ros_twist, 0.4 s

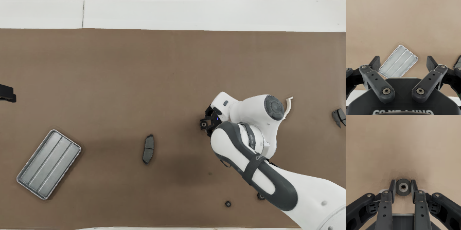R 534 -122 17, -3 39 -92, 100 7 -1, 30. L 561 456 321, 1 0 -100, 11 -99 0, 88. Camera 445 10 887, 14 -1 -99, 0 -100 1

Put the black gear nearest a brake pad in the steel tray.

right_twist: {linear: {x: -0.012, y: 0.045, z: 0.074}, angular: {x: 0.02, y: 0.00, z: -0.02}}
right_gripper: {position: 0.000}
left_twist: {linear: {x: 0.000, y: 0.000, z: 0.000}, angular: {x: 0.00, y: 0.00, z: 0.00}}
left_gripper: {position: 0.088}
